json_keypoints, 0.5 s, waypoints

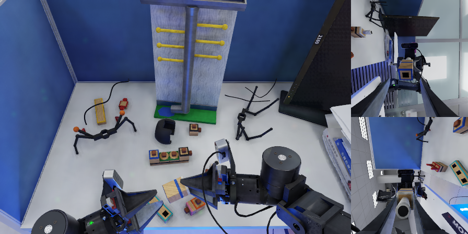R 215 -35 225, 18 96 -19, 1 -20 -98, 31. L 191 34 212, 36 -92 14, -4 13 99, 58. Camera -2 2 703, 65 -3 -76, -3 -100 1
{"right": {"points": [192.8, -150.8, 247.8, 214.4, -30.1, 249.9, 215.1, -40.1, 200.0]}, "left": {"points": [147.5, 144.2, 194.9, 189.6, 38.9, 250.2, 192.8, 28.5, 173.3]}}

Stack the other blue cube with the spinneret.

{"right": {"points": [189.1, -151.1, 245.2, 209.3, -32.7, 236.5, 210.0, -36.0, 216.8]}, "left": {"points": [144.5, 139.6, 197.3, 185.7, 35.4, 255.3, 188.7, 22.9, 178.4]}}
